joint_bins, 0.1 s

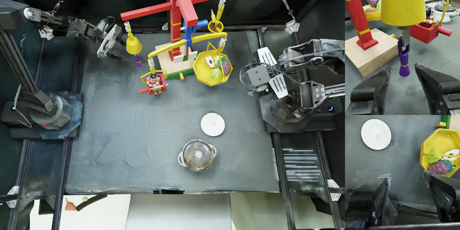R joints -8 -46 45 0 65 -30, 28 -255 219, 5 42 -91, 91 35 21, 52. L joints 71 26 30 -76 81 146, 237 165 94, -44 -86 -24, -89 46 -1, 37. Camera -257 -3 828, 29 0 -96, -2 -100 0

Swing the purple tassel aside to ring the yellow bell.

128 128 128 128 128 128 208 126 127 129 126 125 128 147
